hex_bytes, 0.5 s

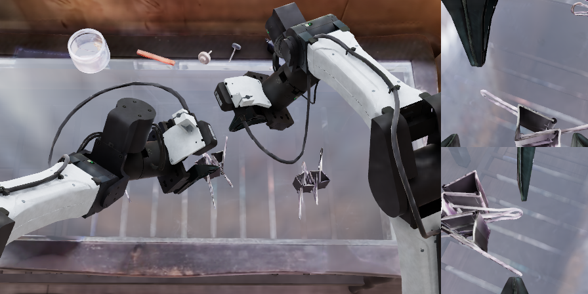R 35 806 372, -64 72 -27, -38 1 92, 0. L -22 806 322, 74 58 34, 39 3 -92, 61. Camera 877, 1 92 38, 100 -1 0

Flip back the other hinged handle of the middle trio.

800800800800800800FFF7F48067FB7F980A8025F0
